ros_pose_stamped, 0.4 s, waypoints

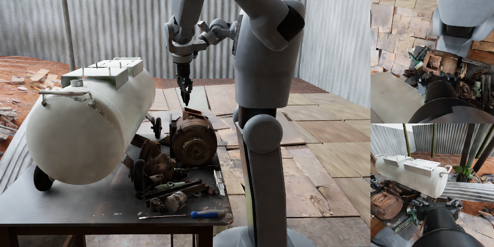R 304 -462 343, 76 30 -58, 37 -93 1, 102. L 277 -37 249, -7 -28 -96, -30 92 -25, 27. Camera 327 1257 572, -4 -95 -30, -100 4 0
right_pose: {position: {x: 0.3039, y: -0.4622, z: 0.3433}, orientation: {x: -0.872, y: -0.170, z: -0.451, w: 0.085}}
right_gripper: {position: 0.1018}
left_pose: {position: {x: 0.2766, y: -0.0373, z: 0.2488}, orientation: {x: 0.147, y: -0.978, z: 0.137, w: 0.055}}
left_gripper: {position: 0.0269}

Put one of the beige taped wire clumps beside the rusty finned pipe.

left_pose: {position: {x: 0.2723, y: -0.0579, z: 0.2448}, orientation: {x: 0.067, y: -0.994, z: 0.084, w: 0.030}}
left_gripper: {position: 0.0256}
